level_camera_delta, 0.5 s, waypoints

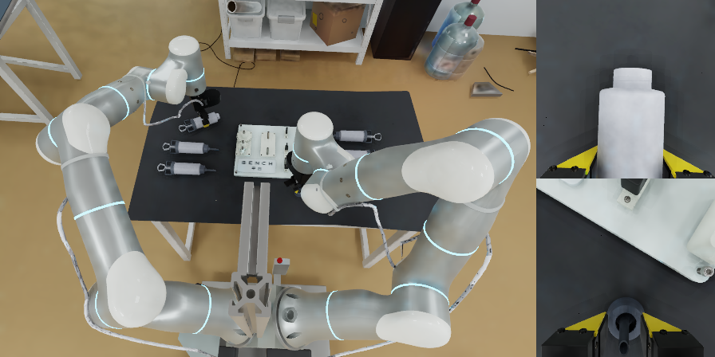R 143 1000 527, 0 100 0, 88 0 47, 26. L -250 1012 854, 0 100 0, 44 0 -90, 43. Camera 1034, 2 87 49, 100 -3 0

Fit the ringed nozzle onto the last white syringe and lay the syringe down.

R500500501500500500474 L508443493506506489485
